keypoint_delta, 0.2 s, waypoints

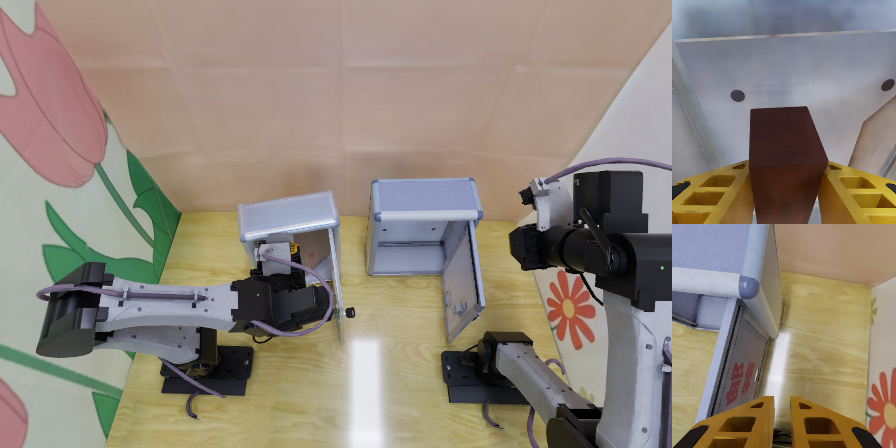R 304 552 305, -8 82 56, 99 0 14, 7. L -132 685 368, -8 22 97, 100 2 8, 31. Camera 873, -2 85 53, 100 2 0

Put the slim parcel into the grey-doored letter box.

R500500500504500501495500500 L500500500493500500507500501
